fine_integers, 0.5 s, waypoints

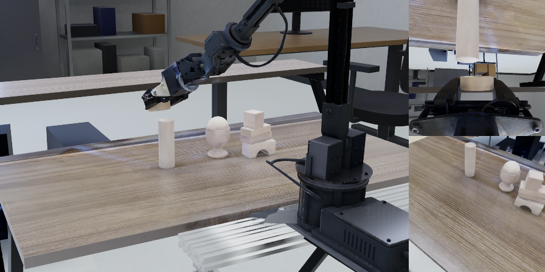R 362 100 129, 85 20 -49, -23 97 0, 41. Camera -542 491 345, 85 -45 -28, -47 -88 0
36181,9954,12915,-2358,20721,1449,4071

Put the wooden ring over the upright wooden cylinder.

36215,8914,11813,-2285,20785,1343,3010
